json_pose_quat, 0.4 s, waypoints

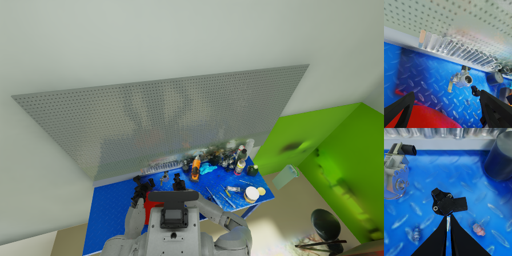R 536 41 35, 69 20 -70, 27 -96 -1, 5. L 452 258 211, 80 2 -60, 32 -86 40, 89. Camera -51 -47 1318, 70 -2 -72, -1 -100 2
{"right": {"position": [0.536, 0.041, 0.035], "rotation": [0.058, -0.913, -0.124, -0.385], "gripper": 0.005}, "left": {"position": [0.452, 0.258, 0.211], "rotation": [0.110, 0.862, 0.243, 0.432], "gripper": 0.089}}

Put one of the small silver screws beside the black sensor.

{"right": {"position": [0.534, 0.043, 0.017], "rotation": [0.057, -0.914, -0.126, -0.381], "gripper": 0.000}, "left": {"position": [0.452, 0.258, 0.208]}}
